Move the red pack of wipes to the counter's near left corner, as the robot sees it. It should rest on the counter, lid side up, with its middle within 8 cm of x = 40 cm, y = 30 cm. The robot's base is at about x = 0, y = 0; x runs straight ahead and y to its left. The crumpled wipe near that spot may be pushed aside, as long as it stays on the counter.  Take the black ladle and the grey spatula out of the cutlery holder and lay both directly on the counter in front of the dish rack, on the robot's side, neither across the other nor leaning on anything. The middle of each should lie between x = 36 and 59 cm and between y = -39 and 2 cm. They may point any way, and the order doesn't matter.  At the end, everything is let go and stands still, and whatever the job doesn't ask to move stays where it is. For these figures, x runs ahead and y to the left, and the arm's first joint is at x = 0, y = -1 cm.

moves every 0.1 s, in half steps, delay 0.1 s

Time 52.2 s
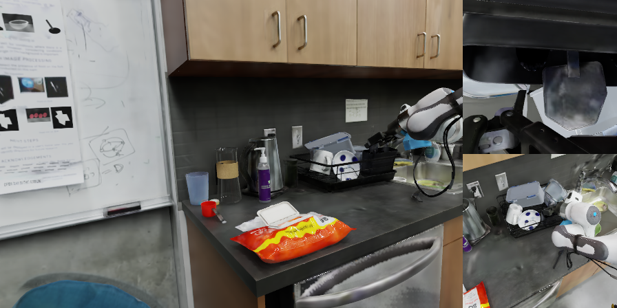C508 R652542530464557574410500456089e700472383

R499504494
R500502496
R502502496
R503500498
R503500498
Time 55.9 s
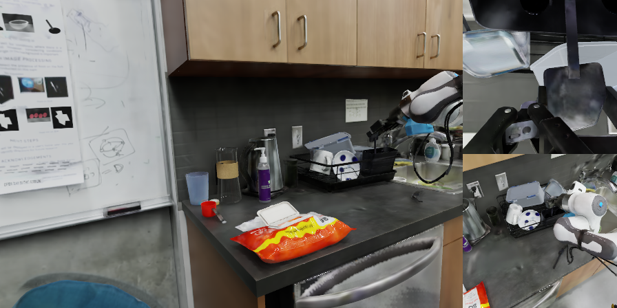C508 R652527529463557573410499456056e701468376

R507378500495504499490
R507392492492506498490
R502432467481512499490
R498466444469518499490
R494496425462524499490
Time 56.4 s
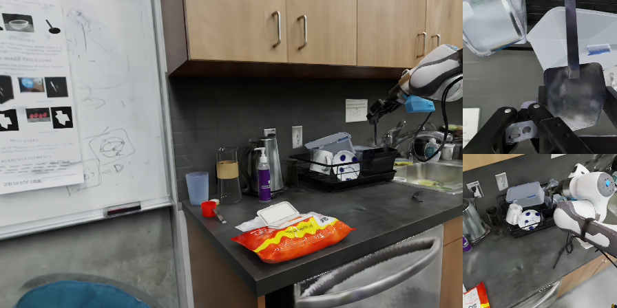C508 R651509526465562570410496458056e699461370

R492514413460526498490
R496512433470522496490
R498520432468522496490
R496522429464524498490
R498512448474518499490
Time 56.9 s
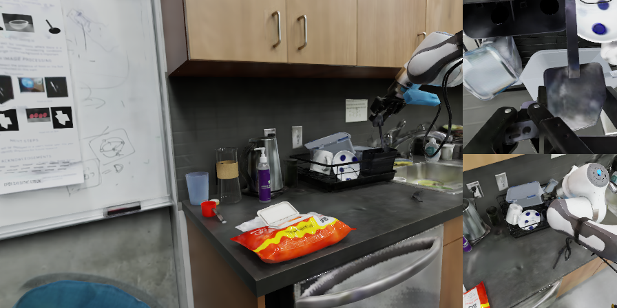C508 R647514512473577557405488471056e691452362

R495514447472520500490
R493522447468522500490
R489534440461526500490
R485540442461526500490
R485548449460528498490
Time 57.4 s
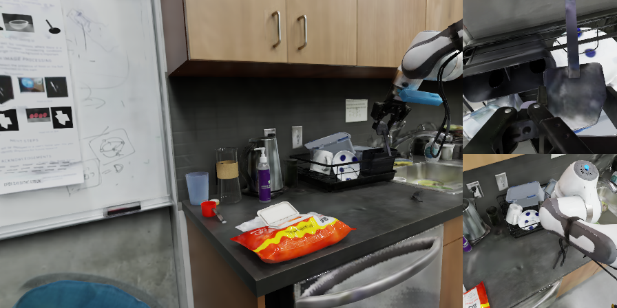C508 R645522500479589540402483486056e684447359

R483554454460528498490
R482560464458528499490
R480564472459526501490
R486536492472520500490
R486532496472520500490
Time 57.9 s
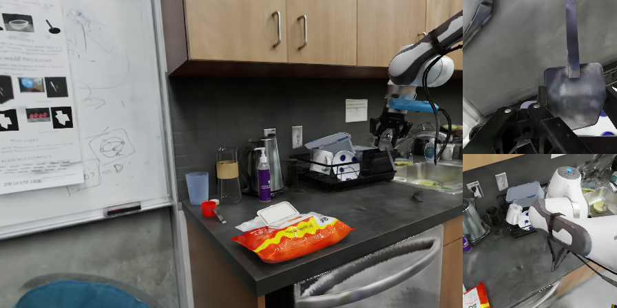C508 R642538488485598515402484507056e675444364

R485536495469520502490
R487524498476516502490
R482534497472518504490
R476544491468520504490
R476534498473516506490
